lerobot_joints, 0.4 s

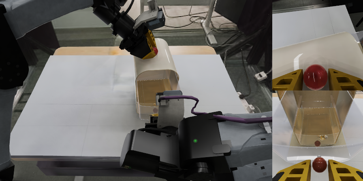R joints 84 55 28 -46 62 71, 161 -127 144, 89 5 -45, 5 -100 0, 17. L joints -35 122 119 -62 42 53, 338 -104 226, -12 -73 -67, -99 15 1, 27. Camera -124 -69 559, 67 2 -74, 1 -100 -1
{"right_j1.pos": 84.4, "right_j2.pos": 54.9, "right_j3.pos": 28.2, "right_j4.pos": -46.2, "right_j5.pos": 62.3, "right_j6.pos": 70.9, "right_grip.pos": 18, "left_j1.pos": -35.1, "left_j2.pos": 121.7, "left_j3.pos": 119.3, "left_j4.pos": -61.6, "left_j5.pos": 41.8, "left_j6.pos": 52.8, "left_grip.pos": 29}

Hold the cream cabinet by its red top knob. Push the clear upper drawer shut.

{"right_j1.pos": 69.4, "right_j2.pos": 51.9, "right_j3.pos": 23.7, "right_j4.pos": -22.4, "right_j5.pos": 54.9, "right_j6.pos": 44.8, "right_grip.pos": 0, "left_j1.pos": -35.0, "left_j2.pos": 121.8, "left_j3.pos": 119.8, "left_j4.pos": -62.6, "left_j5.pos": 41.5, "left_j6.pos": 53.4, "left_grip.pos": 18}
